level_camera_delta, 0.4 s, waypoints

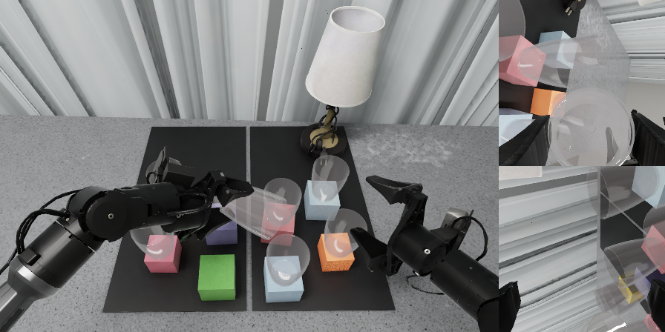R 195 450 278, -44 31 84, -7 92 -38, 99. L -23 446 289, 75 49 46, 45 -87 19, 63. Camera 699, 0 77 63, 100 0 0

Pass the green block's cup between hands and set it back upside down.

R515518506501506495501 L480513466543541552495
